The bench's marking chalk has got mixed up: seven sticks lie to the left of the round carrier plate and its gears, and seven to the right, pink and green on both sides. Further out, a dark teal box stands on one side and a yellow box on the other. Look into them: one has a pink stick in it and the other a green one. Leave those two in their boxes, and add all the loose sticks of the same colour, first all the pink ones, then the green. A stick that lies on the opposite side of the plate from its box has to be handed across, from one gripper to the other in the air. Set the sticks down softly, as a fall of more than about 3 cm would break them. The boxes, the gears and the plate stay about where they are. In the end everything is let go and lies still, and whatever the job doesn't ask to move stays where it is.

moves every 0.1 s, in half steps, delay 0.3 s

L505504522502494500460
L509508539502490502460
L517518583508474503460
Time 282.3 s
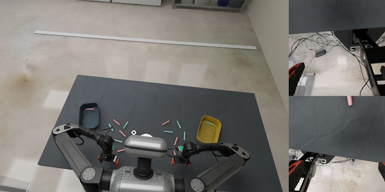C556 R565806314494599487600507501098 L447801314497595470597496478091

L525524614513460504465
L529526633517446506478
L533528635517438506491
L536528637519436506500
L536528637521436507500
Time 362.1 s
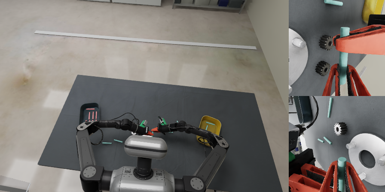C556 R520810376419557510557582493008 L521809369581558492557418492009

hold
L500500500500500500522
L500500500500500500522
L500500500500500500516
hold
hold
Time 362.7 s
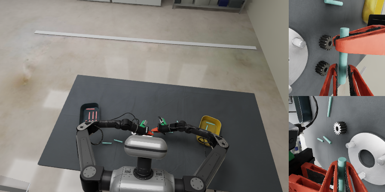C556 R520810376419558509558581493008 L521809368581558492557418493027

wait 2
L484490502
L468478504
R518488498 L428484523504504514500
R536478497 L397492547510510529500
R583476501498506488493 L379510566516516548500
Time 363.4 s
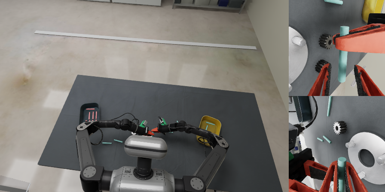C556 R520810376419558509557582493008 L518808368581558490558419492029

R624480506497508478493 L379522576520520560500
R649488513494512470493 L387528575522524564500
R658498518494516467493 L396528570522526564500
R658504518491518461493 L401536565520526562500
R658506518490518457493 L404540567520524560500
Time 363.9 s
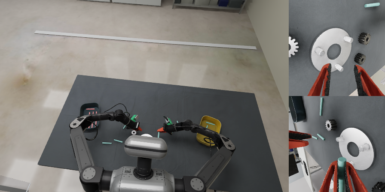C556 R538808375426567508566574489008 L491812381549586490582450473029

R654504521490518457493 L417546557516518548500
R650504519490518457493 L433550545511514537500
R649506517490518455493 L458548521505508520500
R647506515490518455493 L480544505499502508500
R645508516491516459493 L494524501
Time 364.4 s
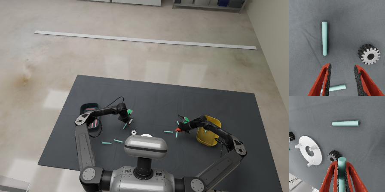C556 R574811377456590507586544474008 L468822398504600501587497452029

R643512514491516461493 L498510500
R637532513492514467493
R626550510492512471493
R587576505493508481493
R544600496495504491493
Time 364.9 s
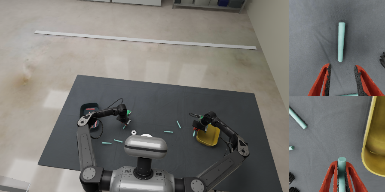C556 R611815381491600503591510460008 L465827399501600500587500451029

R509600495
R497590490
R493564493
R493546495
R498524496
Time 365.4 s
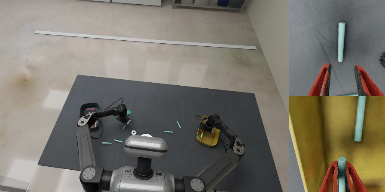C556 R624834382500600501590500456008 L465827399501600501587500451029

R498512496
R500504498
hold
hold
R500502500500500500514 L498520500
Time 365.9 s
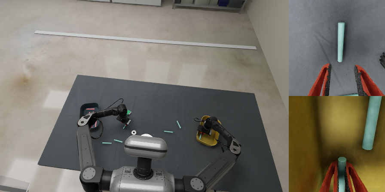C556 R624838382500600500590500456008 L465827399501600501587500451029

R498502500500500500512 L496540499
R500480500500500500509 L496558497
R500458500 L502562498
R500418500 L504546499
R507386505 L506532499
R511398509 L504514503
R511424511 L502504504
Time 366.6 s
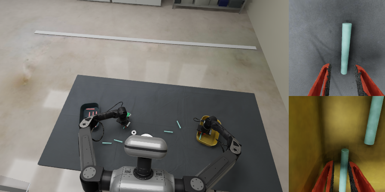C556 R622831380500600498591499458019 L464840398499600500587500451029

R505460505 L502500504
R502482504 L502498504
R502492500 L504498503
R502492500
R502494500
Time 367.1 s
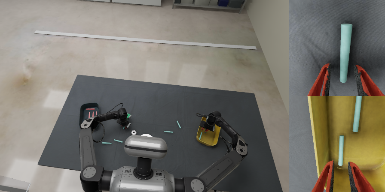C556 R623820382501600500590500457019 L464841398500600500587500451029

R502494500
R500496500
hold
hold
hold
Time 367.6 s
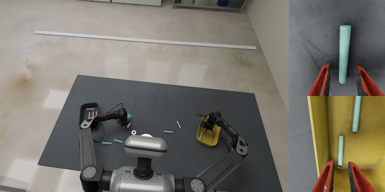C556 R623819382501600500590500457019 L464841398500600500587500451029

hold
R482496498500498502517 L500500500502500500471
R461492497501496506517 L500500500500500500471
R421486496504494516510 L498500500500500500484
R392482494507492523500 L498500500500500500493
R374478492510488531500 L502480498500500500493
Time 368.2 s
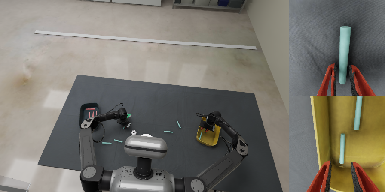C556 R618818381497600500590503457035 L464841398500600501587500451008

R372476492511486537500 L503460496500500500493
R372476490513486541500 L530426482496496486493
R372478490514484543500 L547402474493490477493
R371480486514484543500 L576408462489484459493
R369482487512484543500 L599426451485478447493
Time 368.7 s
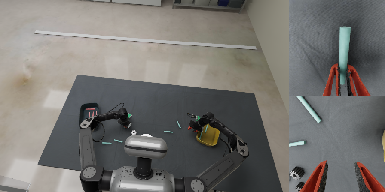C556 R586811380467594508588534468036 L470832394507600498588493453008

R365486483512482543500 L607446442480476442493
R365488483512484543500 L611460437480476438493
R359492482509484541500 L613472435478476438493
R359498482507484537500 L612480427476476441493
R363506485506486530500 L600482435482480454493
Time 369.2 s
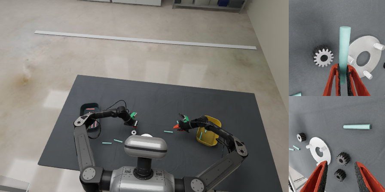C556 R558805378436576513574565483036 L495815384550586492581450471008

R367514485505488524500 L591484440487488463493
R390526488502492514500 L569488457493494477493
R410538491499494506500 L552492465494498487493
R439534496 L526496483499500494493
R455526498 L511498491
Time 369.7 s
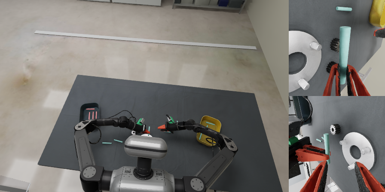C556 R527806376420558511558581493036 L519810370580559492559419493008

R476516499 L501502496
R490510499
R496506501
R498506500
R498506500
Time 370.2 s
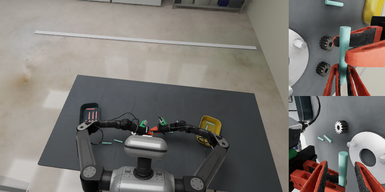C556 R519809376419558508557582494036 L521810369581558492557418492008

R500506500
hold
hold
hold
hold
hold
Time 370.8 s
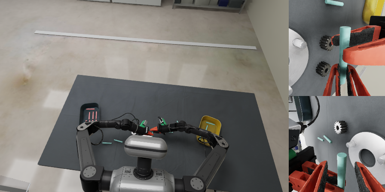C556 R519810376419558509557582494036 L521810369581558492557418493008

R500500502500500500464
R500500502500500500464
R500500500500500500478
R500500500500500498492
R500500498502500498492
R500500500502500500492
hold
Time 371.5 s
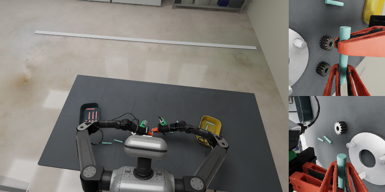C556 R519810376419557509557582493009 L521810369581558492557418492008

hold
hold
hold
L500498498500500500523
L500498500498500500523
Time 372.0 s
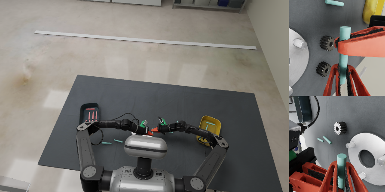C556 R519810376419558509557582494009 L521810369581558492557418492011

L500500500500500500517
hold
hold
hold
hold
L482488502
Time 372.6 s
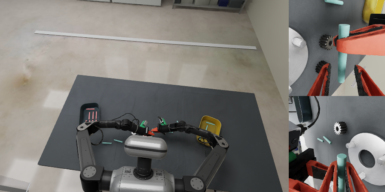C556 R519810376419558509557582494009 L521810368581557491557418493030

L462478503
R518486498 L414480505509516509500
R538474495 L376488508520530518500
R589476501496504488492 L352506507528542527500
R628482506495508478492 L347518500532552532500
R653490513494512470492 L354522497533554534500
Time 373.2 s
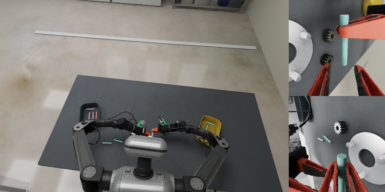C556 R521809375418557509557582493009 L509807367578561485558421480030

R661498514494514467492 L363520497535556534500
R661504516493516461492 L368518495535558534500
R659508516492518457492 L370518496535560534500
R657506514490518457492 L370520494535560534500
R655506512490518457492 L368522493537560534500
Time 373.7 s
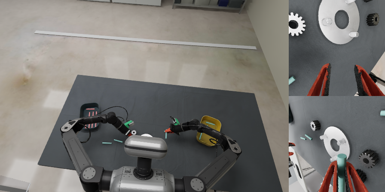C556 R557810374439579508577561482009 L472813365543587476549455425030

R655506514490518455492 L360526492535558534500
R653506513490518457492 L354532491532554532500
R649508511491518459492 L365540487526542527500
R648510509491516461492 L377546484519532522500
R642524508491514465492 L416544487510518515500
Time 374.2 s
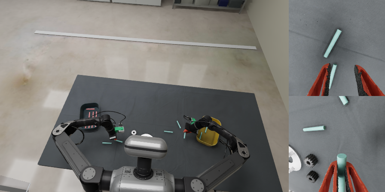C556 R591814376470595505590530469009 L444818366512599492511491401030

R638536506492512471492 L448540487501504510500
R605562503493510481492 L479524491
R574586497495506489492 L489510495
R528592496 L492502499
R503586494 L494502499
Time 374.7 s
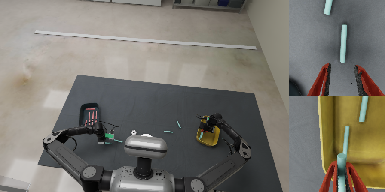C556 R626821378499600501590502457009 L427827363501600500496500400030

R491564495 L494502499
R494546497 L494502499
R496524499 L494502499
R498510500 L496500499
hold
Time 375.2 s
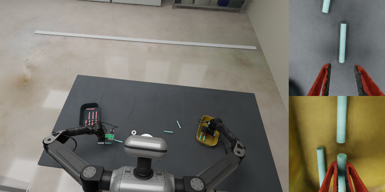C556 R630838378500600500590500456009 L427827363501600500496500400030

hold
hold
hold
R500500500500500500514 L498520498
R500500500500500500511 L498540498
R500478500500500500508 L499558496
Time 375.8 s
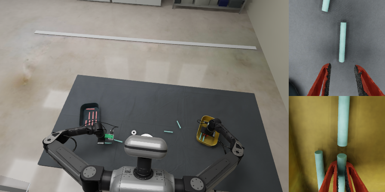C556 R629839378500600500590500456009 L427827363501600500496500400030

R500456500 L510562499
R500418502 L512548498
R505388505 L514532498
R509400509 L512514502
R511424509506504499500 L512506502
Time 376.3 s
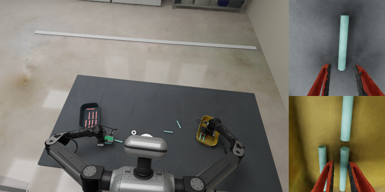C556 R628833377500600498591499458019 L424839363499600500496500400030

R506460503 L512502502
R504482499 L512502502
R502492500 L512502502
R500494500 L508500503
R500494500
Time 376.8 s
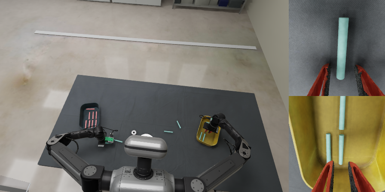C556 R629819378501600500590499457019 L425841363500600500496500400030

R500496500
hold
hold
hold
R486498498500498502517 L500500500500500500470
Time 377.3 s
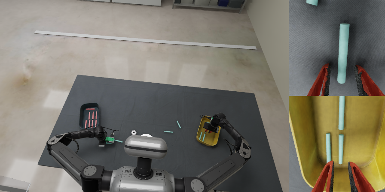C556 R629819378501600500590500457019 L426841363500600500496500400030

R469494498501498504517 L500500500500500500470
R437490498503496510510 L500500500500500500484
R413486499504494516500 L500500500500500500492
R395484499507490523500 L502478500500500500492
R387482500510490527500 L506456501500500500492
R385482499510488531500 L541424503493486493492
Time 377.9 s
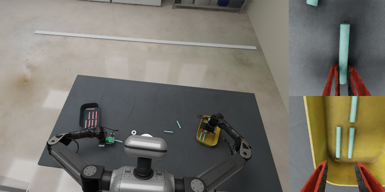C556 R618817377494600501591506458036 L426841363500600500496500400009

R385482497510488533500 L563404506485472490492
R385482497511488535500 L600414511478460483492
R384484495511486537500 L627434512473454477492
R384486495511486537500 L643458512468446470492
R382488491511486535500 L645468512468442468492
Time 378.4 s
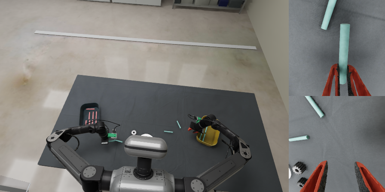C556 R587811377463593509587537469036 L442824362513598487519485403009

R380490491509484535500 L638478508466440468492
R376490490509484535500 L636482507464442468492
R376494492508486533500 L634484507464440468492
R373496488508486533500 L638486504464440468492
R374500490506488530500 L641486500464444470492
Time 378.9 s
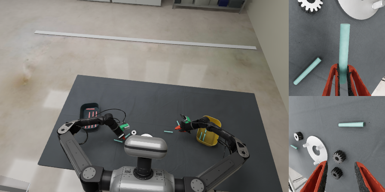C556 R559806377436576513574565483036 L477816366551583477556448435009

R374504490505488526500 L645486500466446470492
R382512491505488520500 L635486499473458475492
R392520490502490514500 L622488494479468480492
R415530495501494508500 L590490496488480487492
R431534497 L563492492493492491492
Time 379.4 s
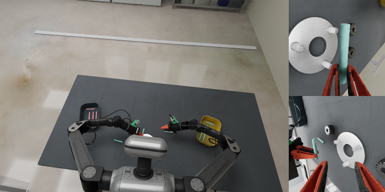C556 R534804377421561511560580492036 L508812368576563487561423482009

R453532498 L530498496496496497492
R466524498 L508502499
R480514499
R490508499
R496506501
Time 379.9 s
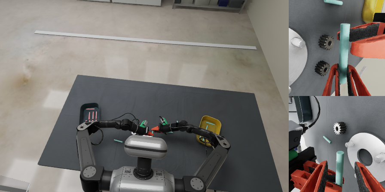C556 R521810376419558509558581494036 L522810368582557491557418493009

R498506500
R498506500
R498506500
R498504500
hold
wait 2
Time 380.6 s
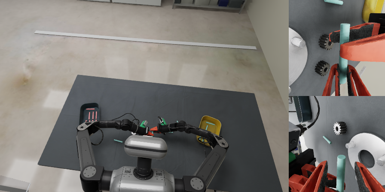C556 R519811376419558509557582494036 L522810368582557491557418493009

hold
R500500500500500500464
R500500500500500500464
R500500500500500500478
R502500500500500500492
R502502500500500500492
R500500500500500500492
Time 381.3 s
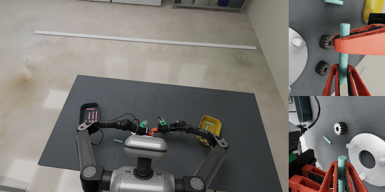C556 R519810376419558509557582494009 L522810368582557491557418493009

hold
hold
hold
hold
L500500502500500500522
L500500500500500500522
L500500500500500500516
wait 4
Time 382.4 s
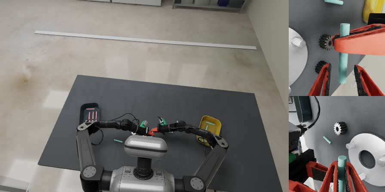C556 R519811376419558509557582494009 L522810368582557491557418493029

L482488502
L464476505502502500500
R522488497 L420482506515524510500
R542476495500500498492 L386490511529546519500
R595476498496506488492 L379504514534554526500
R635478503495508478492 L387514515536556528500
R660490508494512470492 L400516507536560528500
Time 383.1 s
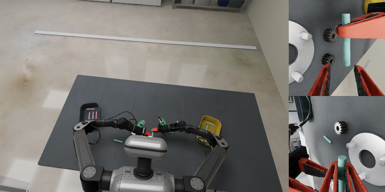C556 R523810375419559508558581493009 L507808367574564480557424468029

R666498509494516467492 L408516504536562528500
R664504507493516463492 L412516505536562528500
R664506507491518461492 L412516505536562528500
R663504509491518459492 L412518503538564527500
R663504509490518457492 L411520501538564527500
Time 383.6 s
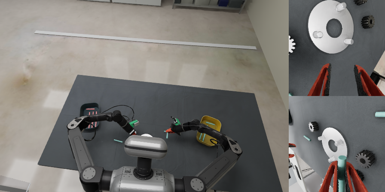C556 R555810373436577508575564484009 L485812368546584473542452423029

R660504508490518457492 L405524502538562527500
R656506506490518457492 L402526503536562528500
R656506504491516459492 L399536501532556526500
R654506504491516463492 L402548494527548523500
R650518503492514467492 L428546491516528514500
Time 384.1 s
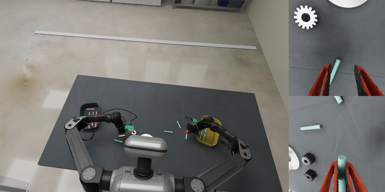C556 R598815374474596505591526467009 L461819370510599491491492401029

R645532501492512471492 L455540492505510507500
R615560499495508478492 L478522499
R584586495494506487492 L490508497
R537594491495502495492 L492500501
R505592495 L494500501
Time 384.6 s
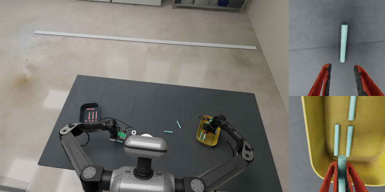C556 R633822375500600502590501457009 L450827368502600500473500404029

R489570495 L496500501
R490552497 L496500501
R492526499 L496500501
R496510499 L496500501
R496502501
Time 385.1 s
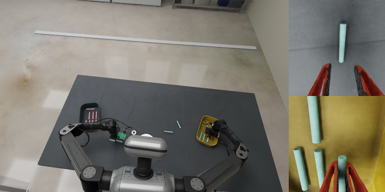C556 R636837374501600500590499456009 L450827368502600500473501404029

hold
hold
R498500502500500502514 L496520501
R498500502500500502511 L494542501
R498478500500500500509 L498560496
R498456500 L505564495498502498500
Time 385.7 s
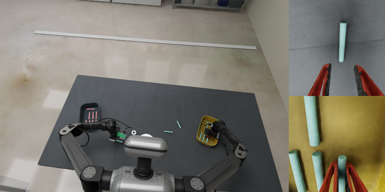C556 R636839374501600500590499456015 L448829369500600501473501404029

R500418502 L512550496
R507386507 L514534496
R511398509 L514514500
R511424509506504499500 L512506500
R507460505 L512502500
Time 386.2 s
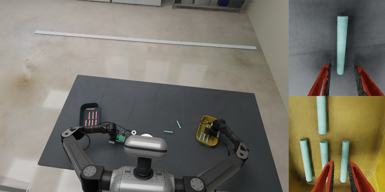C556 R635826374501600498591498458019 L446840369499600500473500404029

R504482501 L512500500
R502492500 L512500500
R500494500 L512500500
R500494500 L510500501
R500494500 L506500499
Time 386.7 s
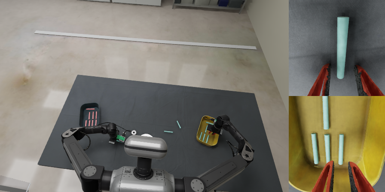C556 R636819375501600500590499457019 L447841369499600500473500404029

R502496500
hold
hold
hold
R484498500500498502517 L500500500500500500471
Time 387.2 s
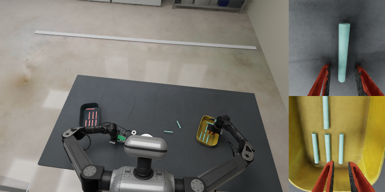C556 R636819375501600500590499456019 L448841369500600500472500404029

R466496500501498506517 L500500500500500500471
R430490501504496512510 L500500500500500500484
R407486502504494518500 L500500500500500500493
R387482502507490523500 L504480499500500500493
R382480505510488527500 L506458499500500500493
R375480502510488531500 L536426499489480493493
